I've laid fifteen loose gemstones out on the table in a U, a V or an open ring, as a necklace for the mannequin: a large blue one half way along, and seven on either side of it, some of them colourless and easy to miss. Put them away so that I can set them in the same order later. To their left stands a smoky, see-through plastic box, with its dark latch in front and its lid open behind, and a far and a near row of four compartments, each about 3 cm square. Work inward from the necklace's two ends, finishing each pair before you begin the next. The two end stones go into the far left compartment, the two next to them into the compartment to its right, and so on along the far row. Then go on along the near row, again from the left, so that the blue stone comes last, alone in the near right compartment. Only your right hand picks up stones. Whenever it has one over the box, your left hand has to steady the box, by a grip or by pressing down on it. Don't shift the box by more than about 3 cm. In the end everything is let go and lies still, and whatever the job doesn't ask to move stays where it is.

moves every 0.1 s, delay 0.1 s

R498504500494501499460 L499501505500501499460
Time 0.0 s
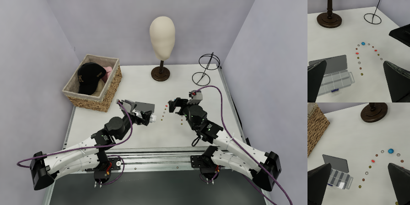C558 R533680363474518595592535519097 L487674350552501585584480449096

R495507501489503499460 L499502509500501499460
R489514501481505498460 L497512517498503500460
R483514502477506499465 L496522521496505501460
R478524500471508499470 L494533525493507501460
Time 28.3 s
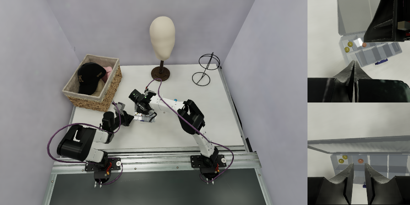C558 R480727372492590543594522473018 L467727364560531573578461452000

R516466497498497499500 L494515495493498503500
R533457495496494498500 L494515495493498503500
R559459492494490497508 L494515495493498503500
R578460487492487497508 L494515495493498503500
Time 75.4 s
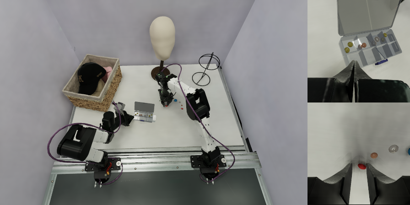C558 R520734390498599511598500518025 L467727364560531574579461452000

L496515493493499502500
L496515493493499502500
L496515493493499502500
L496515493493499502500
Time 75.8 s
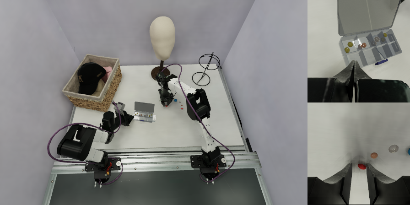C558 R521734390497599512598500518025 L467727364560531574579461452000

L496515493493499502500
L495515493493499502500
L495515493493499502500
L496515493493499502500
L496515493493499502500
R502503500499500499476 L496515493493499502500
R501504500499500499476 L496515493493499502500
R501505500499500499484 L496515493493499502500
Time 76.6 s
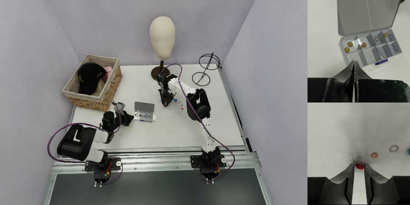C558 R520734390497599512598501518015 L467727364560531574579461452000

R501505499499500499489 L496515493493499502500
R501490499499500499489 L496515493493499502500
R500476499499499499489 L496515493493499502500
R497456493501506503490 L495515493493499502500
R493438491504512507490 L495515493493499502500
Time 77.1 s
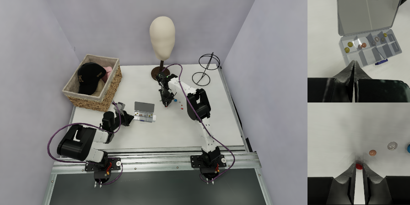C558 R521733389498599510598500517012 L467727364560531574579461452000

R478440471507521513490 L496515493493499502500
R464446451509528518490 L496515493493499502500
R443467443508535522490 L496515493493499502500
R419483449509538526490 L496515493493499502500
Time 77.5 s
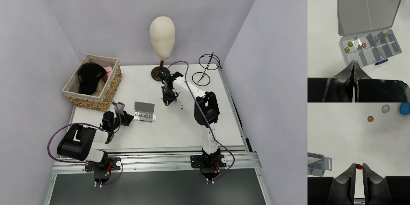C558 R520717379493598516600507500012 L467727364560531574579461452000

R401493475511542529490 L496515493493499502500
R397499493511545530490 L496515493493499502500
R397499508511547530490 L496515493493499502500
R399499516512546529490 L495515493493499502500
